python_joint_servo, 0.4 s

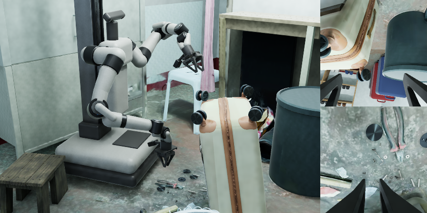R joints -1 45 -32 -109 -72 -34 -72, 333 -149 166, 0 -1 -100, 37 93 -1, 18. L joints 43 123 97 -131 -5 -36 -55, 423 97 604, 59 -21 -78, 17 98 -13, 80. Camera 881 -1712 1081, -33 88 -34, 94 35 0
right.servo_j([-0.013, 0.781, -0.553, -1.899, -1.249, -0.602, -1.256])
right.gripper.move(0.018)
left.servo_j([0.745, 2.140, 1.697, -2.281, -0.080, -0.629, -0.955])
left.gripper.move(0.080)

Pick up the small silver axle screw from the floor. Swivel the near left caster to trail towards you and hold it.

right.servo_j([0.006, 0.709, -0.551, -1.812, -1.319, -0.576, -1.215])
left.servo_j([0.738, 2.180, 1.673, -2.338, -0.144, -0.525, -0.882])
